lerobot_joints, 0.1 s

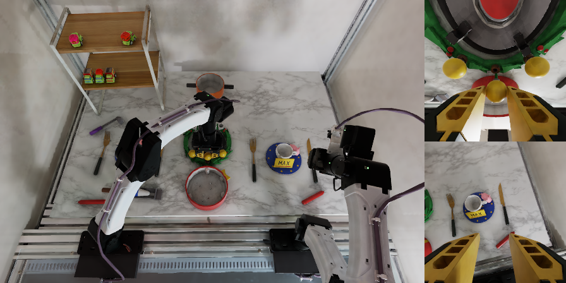R joints -13 46 50 -61 -1 -1, 203 -355 196, 53 -12 -84, -23 -97 0, 42. L joints -43 133 116 -80 8 -41, 286 -3 70, -19 -1 -98, -2 -100 1, 29. Camera -109 -6 850, 50 -1 -86, -1 -100 1
{"right_j1.pos": -12.9, "right_j2.pos": 46.1, "right_j3.pos": 50.3, "right_j4.pos": -61.0, "right_j5.pos": -0.5, "right_j6.pos": -1.0, "right_grip.pos": 45, "left_j1.pos": -42.7, "left_j2.pos": 133.1, "left_j3.pos": 115.7, "left_j4.pos": -80.3, "left_j5.pos": 7.6, "left_j6.pos": -41.5, "left_grip.pos": 31}

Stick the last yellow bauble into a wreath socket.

{"right_j1.pos": -12.9, "right_j2.pos": 46.1, "right_j3.pos": 50.3, "right_j4.pos": -61.0, "right_j5.pos": -0.5, "right_j6.pos": -1.0, "right_grip.pos": 46, "left_j1.pos": -42.5, "left_j2.pos": 132.1, "left_j3.pos": 114.0, "left_j4.pos": -78.7, "left_j5.pos": 7.2, "left_j6.pos": -41.3, "left_grip.pos": 25}
